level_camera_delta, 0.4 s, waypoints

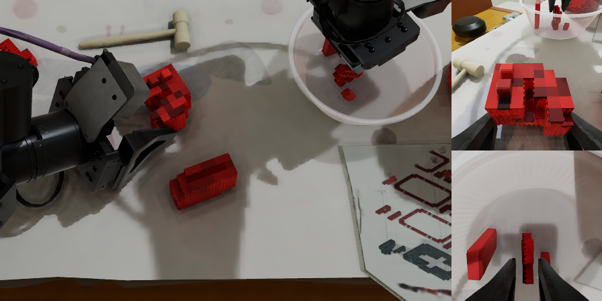R 166 648 421, 12 99 4, 53 -3 -84, 19. L -52 670 357, 79 38 49, 53 1 -85, 55. Camera 699, 4 90 43, 100 -4 0

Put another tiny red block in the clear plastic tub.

R352442484476502546499 L500500500500500500460
